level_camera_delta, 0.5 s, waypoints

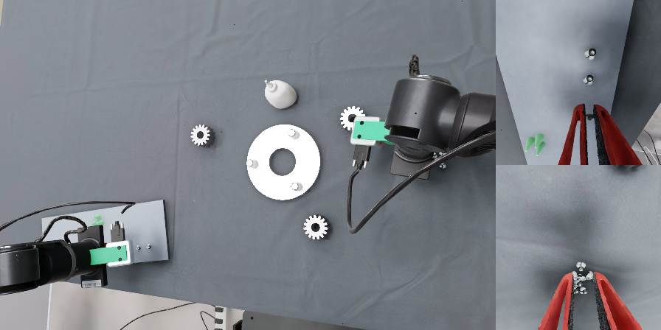R 23 669 82, 0 100 0, 20 0 98, 18. L -534 658 -100, -1 100 0, 14 0 -99, 8. Camera 703, -36 93 9, 93 36 0

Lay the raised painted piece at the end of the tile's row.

R500505499500500500501 L502509500500500499492
